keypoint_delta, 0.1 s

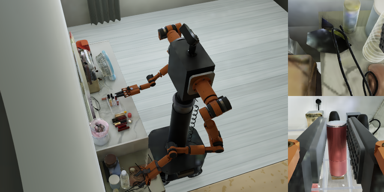R -224 1755 1532, -93 2 -37, -37 6 93, 18. L -44 1775 789, -69 68 -24, -30 3 95, 72. Base. Camera 1839, 0 76 66, 100 0 0

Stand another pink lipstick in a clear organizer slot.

R500504499496501512505499489 L500500500500500500500500500 B500500500
